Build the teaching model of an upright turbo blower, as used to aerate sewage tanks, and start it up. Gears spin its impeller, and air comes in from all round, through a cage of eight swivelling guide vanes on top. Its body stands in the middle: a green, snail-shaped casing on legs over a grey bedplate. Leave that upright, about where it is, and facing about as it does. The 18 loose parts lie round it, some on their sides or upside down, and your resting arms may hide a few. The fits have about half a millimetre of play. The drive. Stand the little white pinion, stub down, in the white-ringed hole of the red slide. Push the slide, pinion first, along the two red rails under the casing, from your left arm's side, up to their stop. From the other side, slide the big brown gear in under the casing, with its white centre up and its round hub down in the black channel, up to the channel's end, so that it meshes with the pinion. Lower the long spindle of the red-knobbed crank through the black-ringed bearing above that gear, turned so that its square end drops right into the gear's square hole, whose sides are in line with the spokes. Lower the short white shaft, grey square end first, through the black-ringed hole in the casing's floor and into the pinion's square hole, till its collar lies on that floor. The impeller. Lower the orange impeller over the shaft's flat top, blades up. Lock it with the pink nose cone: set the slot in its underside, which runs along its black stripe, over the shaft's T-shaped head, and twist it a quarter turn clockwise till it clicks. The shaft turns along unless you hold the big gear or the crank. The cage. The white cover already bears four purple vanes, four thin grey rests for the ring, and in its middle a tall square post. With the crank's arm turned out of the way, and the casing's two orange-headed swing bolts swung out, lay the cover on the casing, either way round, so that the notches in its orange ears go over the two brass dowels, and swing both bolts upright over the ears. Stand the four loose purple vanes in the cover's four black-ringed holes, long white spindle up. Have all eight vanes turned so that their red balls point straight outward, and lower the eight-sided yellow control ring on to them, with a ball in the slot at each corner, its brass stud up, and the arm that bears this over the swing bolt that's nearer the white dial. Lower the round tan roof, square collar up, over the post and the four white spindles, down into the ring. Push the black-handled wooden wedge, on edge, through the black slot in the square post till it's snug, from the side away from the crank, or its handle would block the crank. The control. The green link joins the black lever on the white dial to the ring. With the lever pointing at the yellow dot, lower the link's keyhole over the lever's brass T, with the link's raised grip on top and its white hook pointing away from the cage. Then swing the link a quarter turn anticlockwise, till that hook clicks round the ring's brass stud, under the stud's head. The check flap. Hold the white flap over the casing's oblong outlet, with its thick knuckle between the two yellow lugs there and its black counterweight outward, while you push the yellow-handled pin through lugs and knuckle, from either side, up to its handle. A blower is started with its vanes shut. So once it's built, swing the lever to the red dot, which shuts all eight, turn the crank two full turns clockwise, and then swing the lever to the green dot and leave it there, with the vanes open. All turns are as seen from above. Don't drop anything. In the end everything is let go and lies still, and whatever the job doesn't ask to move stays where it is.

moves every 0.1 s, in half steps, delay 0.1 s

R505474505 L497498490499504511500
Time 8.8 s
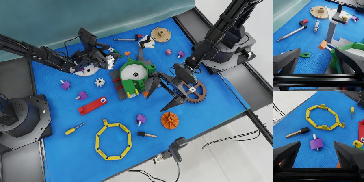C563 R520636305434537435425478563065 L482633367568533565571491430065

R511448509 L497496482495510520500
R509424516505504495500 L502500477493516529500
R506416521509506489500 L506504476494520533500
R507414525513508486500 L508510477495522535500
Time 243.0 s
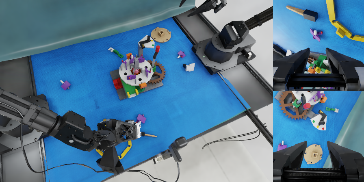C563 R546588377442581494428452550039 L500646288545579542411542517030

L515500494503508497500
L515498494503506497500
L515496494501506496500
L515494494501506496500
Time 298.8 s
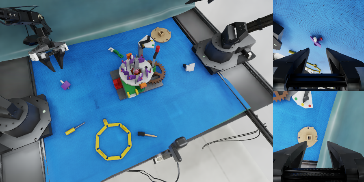C563 R547588396444582512442450564038 L416648350519582445555537575031

L500514484487492499500
L503510487489494499500
L503510487490496501500
L503508487492496500500
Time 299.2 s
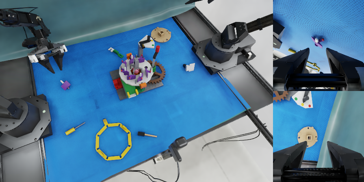C563 R547588396444582512442450564038 L416649349521580444553538576031

L503508487490498501500
L502506491494498500500
L502504493
hold
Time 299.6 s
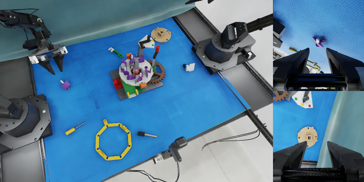C563 R547588396444582512442450564038 L416650347522579442553540575031

hold
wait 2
L505518486
L509536473
L508530477
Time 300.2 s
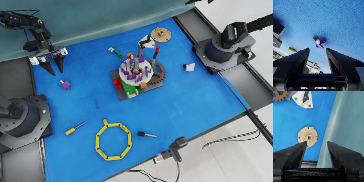C563 R547588396444582512442450564038 L416652346522578442552541575031

L511528478
L511528478
L510522483
L507514488
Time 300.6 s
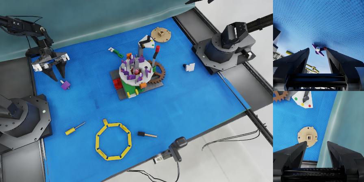C563 R547588396444582512442450564038 L417657342523578442550541576031

L506508492
L505504495
L505502496
L504502499
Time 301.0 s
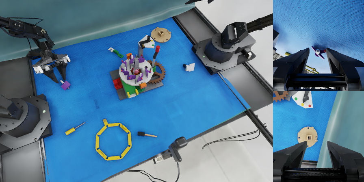C563 R547588396444582512442450564038 L417658341523578442550541576031

L503500497
L504500499
hold
L502500499500502500469
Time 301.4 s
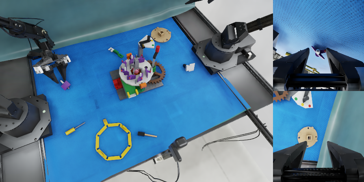C563 R547588396444582512442450564038 L418658341522578442551541575031

L500500500500500500469
L500500500500500500482
L499500502500500500494
L500500500500500500494
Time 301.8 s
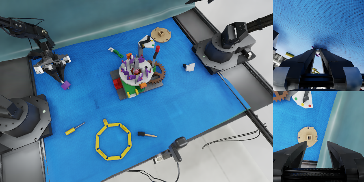C563 R547588396444582512442450564038 L418658341522578442552541575007

L500500500500500500494
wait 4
L500488500
L500476500
L499466502
L499460504
L500472506
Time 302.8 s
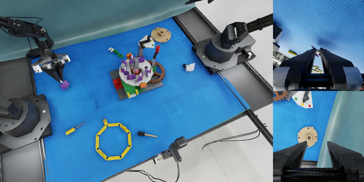C563 R547588396444582512442450564038 L418655340522577441553542574007

L500484508
L501492510
L501492510
L498494509
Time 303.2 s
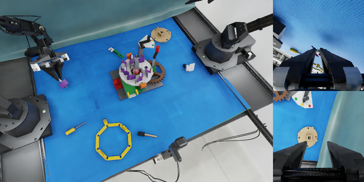C563 R547588396444582512442450564038 L418653340522577441552542574007

L499496504
hold
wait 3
L504466515501502502494
L510430528503506503494
